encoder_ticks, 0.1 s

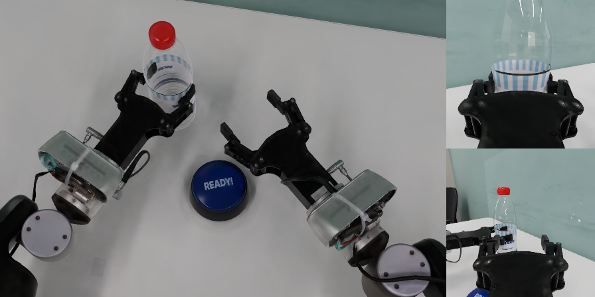R joints 27 20 -39 -73 30 -8 15, 588 5 142, 73 68 1, 68 -73 0, 69. L joints -33 24 50 -54 -29 -26 -1, 649 126 104, 88 -47 1, -47 -88 0, 58. Camera 252 11 820, 39 4 -92, 9 -100 -1
2356,2281,1605,1218,2384,1956,2220,69,1672,2316,2612,1437,1721,1756,2041,58

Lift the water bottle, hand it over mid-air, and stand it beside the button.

2355,2281,1605,1219,2384,1957,2218,69,1672,2316,2613,1441,1721,1756,2040,38
